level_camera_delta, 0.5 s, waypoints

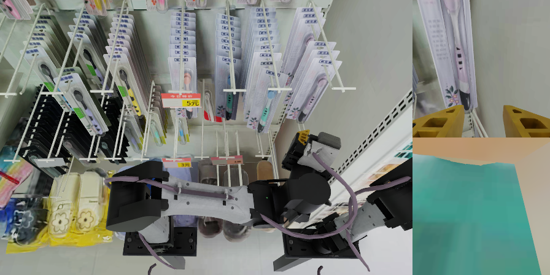R 594 582 412, 2 56 83, 100 2 -4, 94. L 233 572 320, 39 1 92, 92 5 -39, 30. Camera 1371, -2 87 49, 100 2 0

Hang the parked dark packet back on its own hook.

R500500500500500500501 L385488495499519497501
